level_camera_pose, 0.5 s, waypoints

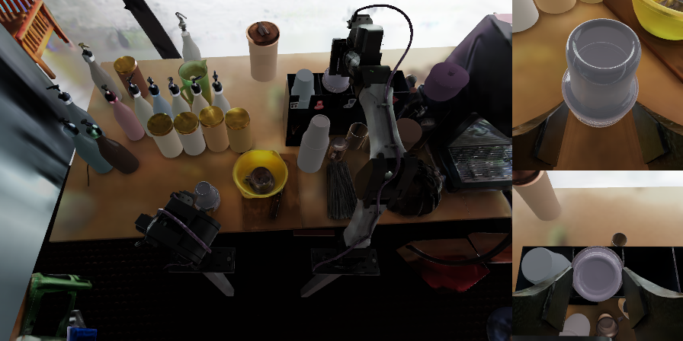R 259 642 723, -2 43 90, 100 0 3, 61. L -205 944 380, 46 27 85, 88 -1 -48, 80. Camera 986, -1 88 48, 100 2 0
R565660431498543590600500503061 L449736345546527585588499452080

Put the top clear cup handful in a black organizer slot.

R565660431496542591600501504054 L449736345546527585588499453087
